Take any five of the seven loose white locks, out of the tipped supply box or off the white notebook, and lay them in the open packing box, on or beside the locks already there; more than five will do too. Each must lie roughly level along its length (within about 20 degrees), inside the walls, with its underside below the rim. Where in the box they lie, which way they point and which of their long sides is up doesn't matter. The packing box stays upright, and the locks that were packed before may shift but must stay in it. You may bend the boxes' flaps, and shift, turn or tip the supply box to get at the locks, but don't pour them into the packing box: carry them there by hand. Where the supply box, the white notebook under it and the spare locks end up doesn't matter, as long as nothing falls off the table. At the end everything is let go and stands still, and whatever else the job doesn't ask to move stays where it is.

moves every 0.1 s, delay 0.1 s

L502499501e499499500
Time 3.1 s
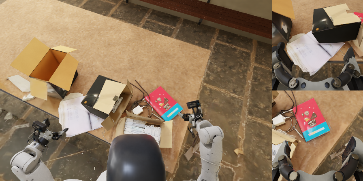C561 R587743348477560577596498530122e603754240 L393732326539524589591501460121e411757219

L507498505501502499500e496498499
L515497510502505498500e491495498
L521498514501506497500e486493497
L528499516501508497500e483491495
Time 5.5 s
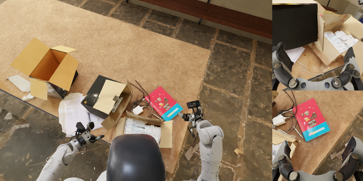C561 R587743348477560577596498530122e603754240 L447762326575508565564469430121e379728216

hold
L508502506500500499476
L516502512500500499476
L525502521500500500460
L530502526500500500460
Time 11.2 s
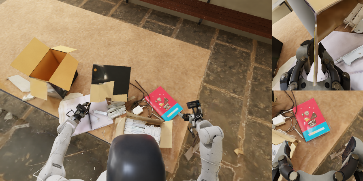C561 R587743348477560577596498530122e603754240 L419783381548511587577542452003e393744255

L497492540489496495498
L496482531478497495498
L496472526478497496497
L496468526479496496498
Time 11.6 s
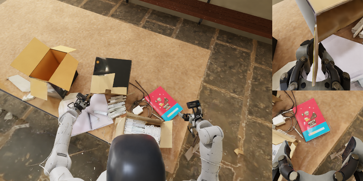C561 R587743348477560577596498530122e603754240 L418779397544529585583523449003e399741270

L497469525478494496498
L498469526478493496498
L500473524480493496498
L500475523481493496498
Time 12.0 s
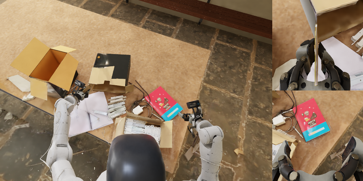C561 R587743348477560577596498530122e603754240 L416771405539552576588503452003e402734280

L501481520484493496498
L501483518487493496498
L501489513489495497498
L500490510491496498498
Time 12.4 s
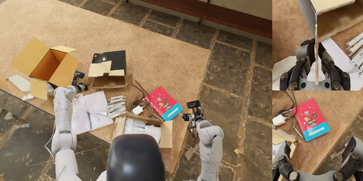C561 R587743348477560577596498530122e603754240 L415766413535568564592487463003e411718295

L501492506495498499498
L501494503
L500497502
L500498501
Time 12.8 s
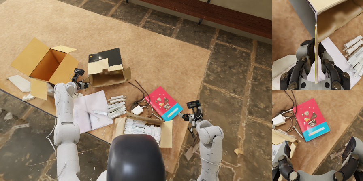C561 R587743348477560577596498530122e603754240 L416764414534571562593485466003e416707301

L500498501
hold
hold
hold
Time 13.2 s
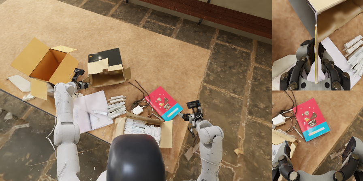C561 R587743348477560577596498530122e603754240 L416764414534571562593485466003e416707301

hold
hold
L500500500500500500528
L500500500500500500528
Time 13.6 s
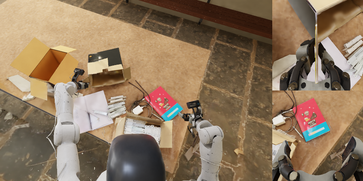C561 R587743348477560577596498530122e603754240 L416764415534570562593486466009e416707301

L500501499500500500521
L500502499500500500505
hold
L499502499
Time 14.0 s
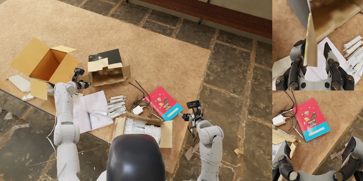C561 R587743348477560577596498530122e603754240 L416764415534570562593486466029e416707301

hold
L497496496
L496493494
L496495495e486524487
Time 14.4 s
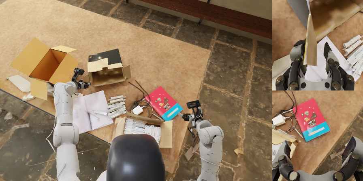C561 R587743348477560577596498530122e603754240 L415763414534571562593485466029e414711299

L493486484500500500514
L487473473500500500514
L496487465502501501515
L510512459501501501509
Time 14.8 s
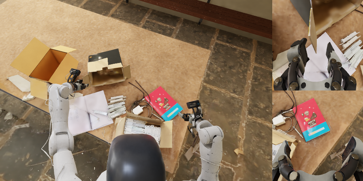C561 R587743348477560577596498530122e603754240 L412754405534570563593485466045e405725288

L528538460499501501505
L535548466
L536545474499514504500
L532538479499527508500
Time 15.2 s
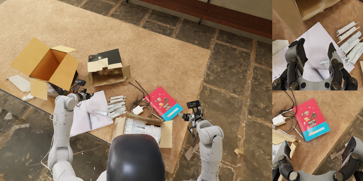C561 R587743348477560577596498530122e603754240 L425771391537571559590488458049e402738277

L527530486500529510505
L528529488499530511505
L530528489499530510506
L530526490500529509500
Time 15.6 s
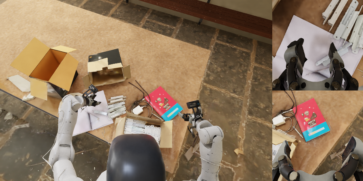C561 R587743348477560577596498530122e603754240 L437783384548578539564499423055e404735281

L522519493499521507500
L515512496499513505500e496475516
L505506498500507503500
L496504498500502503500
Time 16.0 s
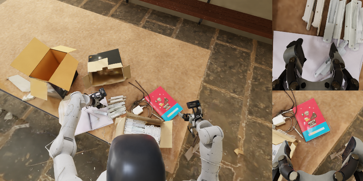C561 R587743348477560577596498530122e603754240 L445789381551581528545503411057e406729287

L497501500
hold
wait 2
L497506508502499500510
L493512516504498501510
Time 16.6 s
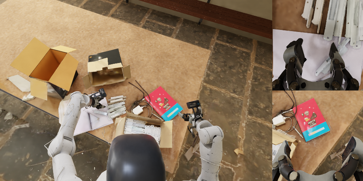C561 R587743348477560577596498530122e603754240 L443790383550581530545505411060e407728288

L493519518504498501514
L495522519504498501510
L508517513503498501506
L520509509
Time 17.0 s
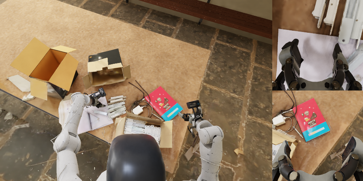C561 R587743348477560577596498530122e603754240 L442798390547580536548511413074e414726293

L530504507e517495509
L531504507e519494510
L529504506
L531503505
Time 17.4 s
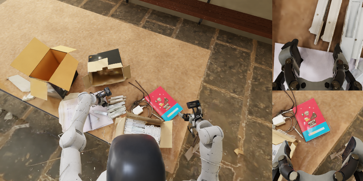C561 R587743348477560577596498530122e603754240 L454800392548580536548511413074e422724296

L527503502499500500483
L523502499497500500483
L511501499498500500460
L504499500500500500460
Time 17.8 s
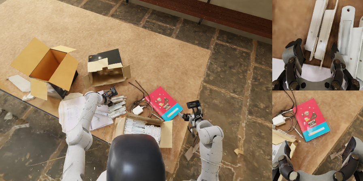C561 R587743348477560577596498530122e603754240 L463801393548581534548509413049e429724298

L499501500500500500460
L500501500500500500460e503498501
L500501499500500500460
L497489498
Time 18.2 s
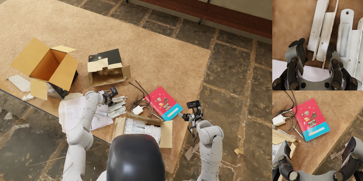C561 R587743348477560577596498530122e603754240 L463801393548581535548509413049e427724298

L493478496e467506490
L492470498
L493471497
L497483498
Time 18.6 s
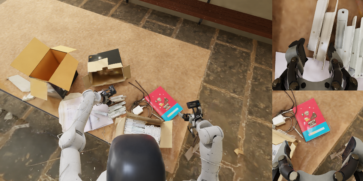C561 R587743348477560577596498530122e603754240 L459791391548581534548509413049e418725295

L500494500
L502500499
hold
hold
hold
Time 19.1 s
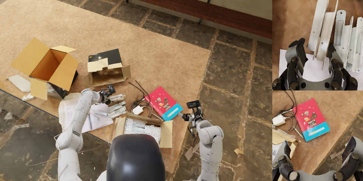C561 R587743348477560577596498530122e603754240 L459789391548581535548509413049e415725294

hold
hold
L497496492500502500490
L493493483501504500490
L483487466502509500490
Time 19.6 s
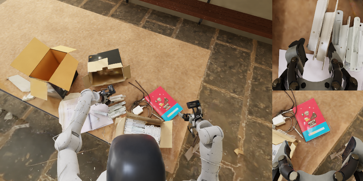C561 R587743348477560577596498530122e603754240 L458788388549580534545509411049e409726290

L478482451502513501490
L475479444503514501490
L477479441503515501490e446480461
L485482438503517501490e452475462
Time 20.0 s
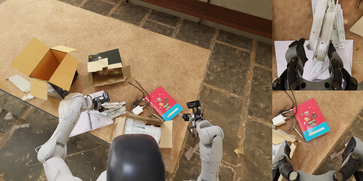C561 R587743348477560577596498530122e603754240 L450779366555579527527513405049e391724277

L491486434503519502490
L514490440503517501490
L531494447502515501490
L552496462501510500490
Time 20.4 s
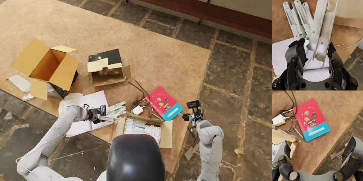C561 R587743348477560577596498530122e603754240 L454774342559579516503518402049e380719267

L560500477e509503514
L568500484e517508522
L567499486
L568498487
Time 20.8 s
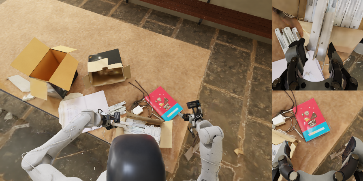C561 R587743348477560577596498530122e603754240 L476775336559579515502518402049e384721271

L568499487
L568499488
L568499488
L558505490
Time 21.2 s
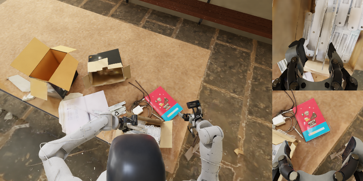C561 R587743348477560577596498530122e603754240 L506775331559579515501517402049e399729282

L549511492e538519511
L530521497e527518502
L518526497
L506524500
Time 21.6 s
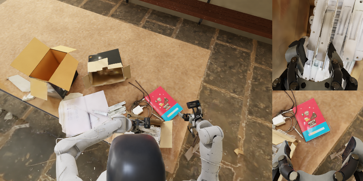C561 R587743348477560577596498530122e603754240 L520782329560579515500518402049e411735285

L502518499
L500509500
L500504499
hold
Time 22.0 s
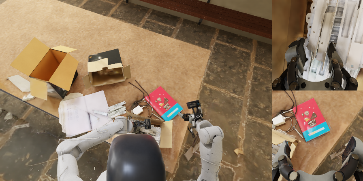C561 R587743348477560577596498530122e603754240 L521786329559579515501518402049e412737285

hold
hold
hold
L500501500500500500514
L500501500500500500513
